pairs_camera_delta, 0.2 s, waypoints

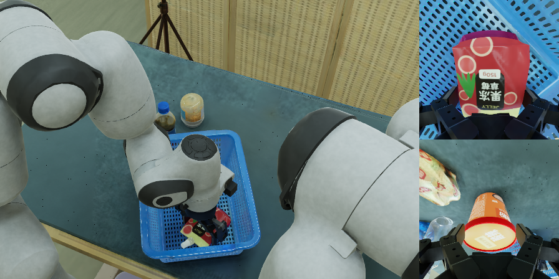R 358 157 1050, -43 36 83, -52 66 -55, 70. L -21 224 1170, 0 64 77, 77 49 -41, 85. Camera 1062, 0 -64 -77

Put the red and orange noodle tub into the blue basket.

R: position x=+0 y=+0 z=+0 grip=-1 | L: position x=+1 y=-17 z=-20 rotation rx=+0.0 ry=-0.1 rz=+0.0 grip=-1
